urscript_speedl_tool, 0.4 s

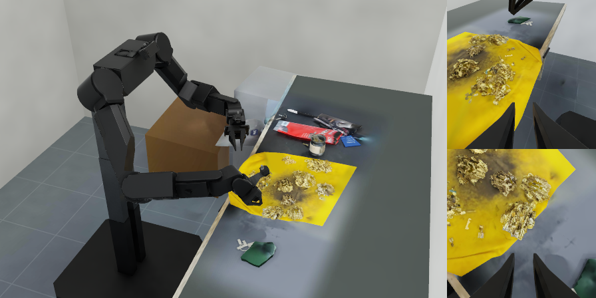R 120 1120 1315, 53 81 25, 43 -1 -90, 22. L 61 1127 1654, 8 43 -90, -100 0 -8, 20. Camera 1213, 0 56 83, 100 0 0

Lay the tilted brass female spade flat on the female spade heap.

halt
